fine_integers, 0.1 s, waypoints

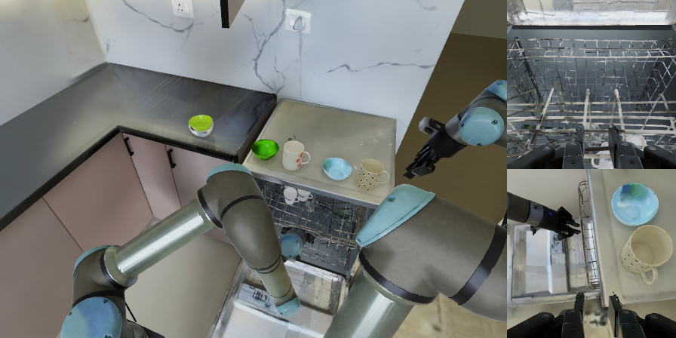R 697 -319 -427, 3 34 -94, 99 -11 0, 26. L 663 -27 -859, 71 0 -71, 0 100 0, 27. Camera -83 -106 199, 68 26 -69, 36 -93 0
69664,-31902,-42744,-21424,-19270,-3766,2645,66292,-2743,-85935,-18,23546,-11,2660

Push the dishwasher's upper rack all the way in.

69632,-31933,-42704,-21401,-19294,-3769,2640,68406,-2703,-85929,-29,23551,53,2621
